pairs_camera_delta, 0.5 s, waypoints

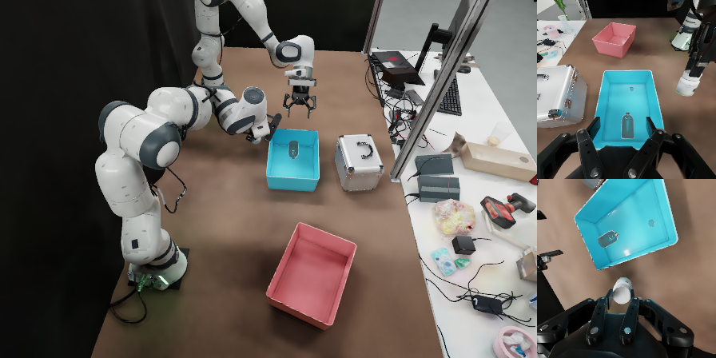R -55 -200 1360, -1 23 97, -42 88 -21, 38. L 140 -286 1434, -7 98 20, -100 -8 4, 88. Camera 1180, 0 -62 -78

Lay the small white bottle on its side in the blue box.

R: position x=+146 y=-38 z=+21 rotation rx=+16.2 ry=+3.9 rz=+15.1 grip=-38 | L: position x=-7 y=-15 z=-8 rotation rx=-4.7 ry=+0.5 rz=-0.7
